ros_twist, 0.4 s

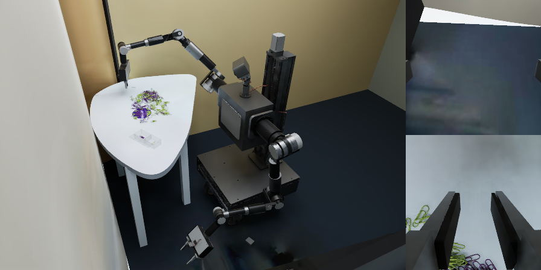R 610 -672 61, 3 -5 -100, -41 -91 3, 20. L 633 398 -470, 73 -1 -68, 0 -100 2, 82. Base. Head -31 33. Camera 960 1300 1114, -34 -71 -61, -90 43 0

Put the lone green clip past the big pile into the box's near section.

right_twist: {linear: {x: -0.143, y: -0.170, z: -0.091}, angular: {x: 0.13, y: 0.08, z: -0.34}}
right_gripper: {position: 0.020}
left_twist: {linear: {x: 0.000, y: 0.000, z: 0.000}, angular: {x: 0.00, y: 0.00, z: 0.00}}
left_gripper: {position: 0.082}
cmd_vel: {linear: {x: 0.000, y: 0.000}, angular: {z: -0.013}}
head: {pan: 0.00, tilt: 0.00}
